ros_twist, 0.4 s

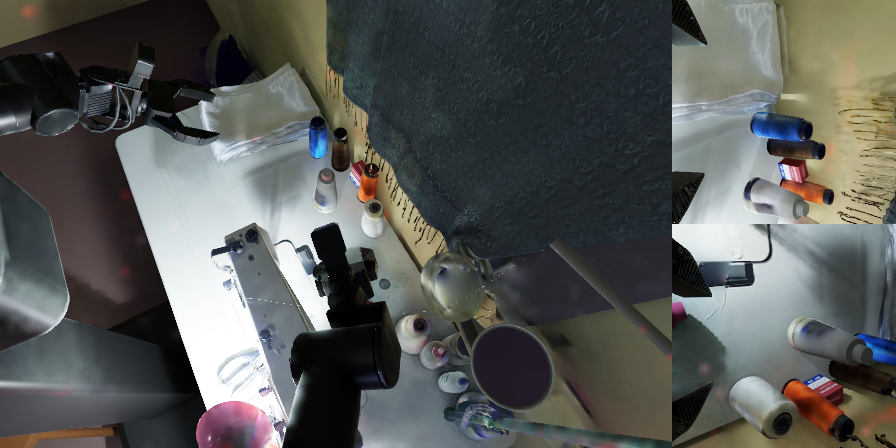R 376 -67 92, 26 56 -79, 96 -20 18, 74. L 275 339 152, 80 -21 -57, -27 -96 -3, 103. Camera 243 -290 862, 19 36 -92, 89 -46 0

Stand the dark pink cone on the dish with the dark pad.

right_twist: {linear: {x: -0.017, y: -0.086, z: -0.023}, angular: {x: -0.54, y: -0.09, z: 0.47}}
right_gripper: {position: 0.074}
left_twist: {linear: {x: 0.000, y: 0.000, z: 0.000}, angular: {x: 0.00, y: 0.00, z: 0.00}}
left_gripper: {position: 0.103}
